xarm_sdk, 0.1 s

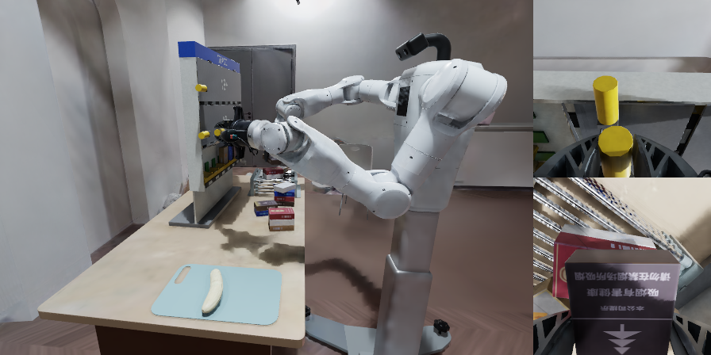R 522 -384 184, 30 -20 -93, 75 66 9, 55. L 609 92 356, 86 -50 -1, 0 0 100, 20. Camera 317 903 447, 17 -95 -27, -98 -17 0
right.set_servo_cartesian([521.6, -383.8, 183.6, 174.3, 20.4, 129.5])
right.set_gripper_position(525)
left.set_servo_cartesian([609.1, 92.5, 356.5, 90.3, -0.1, 59.9])
left.set_gripper_position(192)

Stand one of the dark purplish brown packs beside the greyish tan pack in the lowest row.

right.set_servo_cartesian([521.7, -374.5, 191.1, 171.3, 26.3, 135.3])
right.set_gripper_position(457)
left.set_servo_cartesian([609.0, 92.5, 356.4, 90.3, -0.2, 59.8])
left.set_gripper_position(155)
